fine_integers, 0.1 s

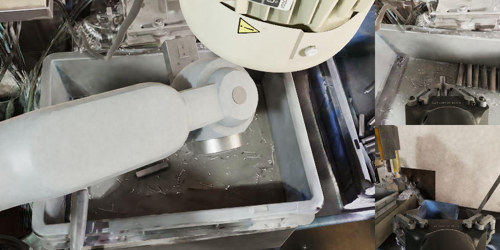R 304 -452 290, 88 38 -28, 39 -92 0, 102. L 540 246 41, 44 27 -86, 28 -95 -16, 10. Camera 159 194 730, 46 -1 -89, -2 -100 0
30446,-45227,28996,-22896,-4723,-17176,10180,54022,24621,4052,-28065,-3539,-7121,1042

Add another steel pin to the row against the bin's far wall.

30446,-45227,28996,-22896,-4723,-17176,10180,56167,23917,3905,-28292,-2264,-7304,0
